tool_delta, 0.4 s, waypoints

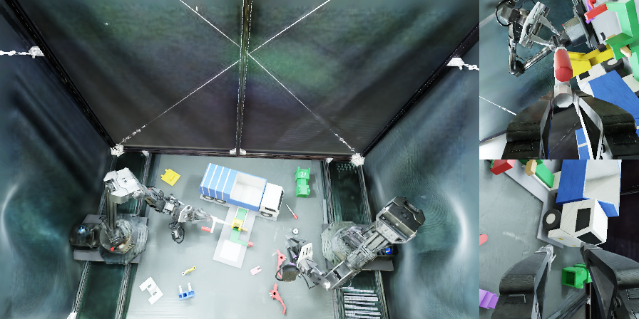R 217 1104 202, -51 49 70, -2 -83 56, 29. L -77 1122 290, 96 -2 -29, 14 90 41, 20. Camera 1257, 3 90 44, 100 -3 0

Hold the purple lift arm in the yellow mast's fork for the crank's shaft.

R499457472528476540501 L500500500500500500480
